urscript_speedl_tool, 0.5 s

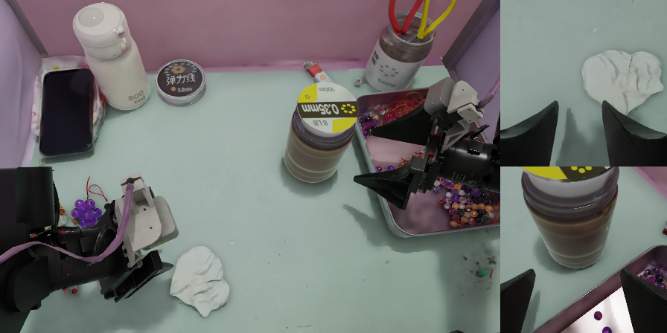R 193 485 270, -88 24 41, 43 2 90, 86. L -106 511 130, 73 59 35, 41 3 -91, 43. Camera 562, 3 89 45, 100 -3 0

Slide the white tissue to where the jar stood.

speedl(in_tool([0.000, 0.000, 0.000, 0.00, 0.00, 0.00]), a=5) # right
rq_move(0) # right
speedl(in_tool([-0.001, 0.002, 0.044, 0.00, -0.01, -0.01]), a=5) # left
rq_move(150) # left
